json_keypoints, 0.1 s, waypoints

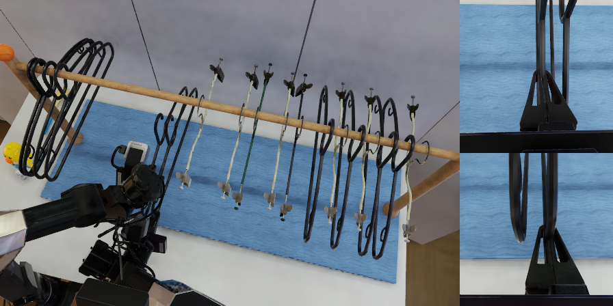R 241 69 85, 92 0 -40, 0 -100 0, 4. L 334 95 166, 76 1 -65, 1 -100 0, 4. Camera 51 -167 982, 41 10 -91, 24 -97 0
{"right": {"points": [130.6, 69.4, 132.6, 240.8, 80.7, 85.0, 240.7, 57.0, 85.1]}, "left": {"points": [242.9, 94.2, 244.5, 333.8, 83.0, 166.1, 333.5, 106.7, 166.0]}}

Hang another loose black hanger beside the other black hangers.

{"right": {"points": [130.0, 69.4, 132.7, 240.2, 79.2, 85.3, 240.2, 59.2, 85.2]}, "left": {"points": [208.8, 160.0, 297.2, 299.5, 150.8, 218.6, 299.4, 170.8, 218.6]}}
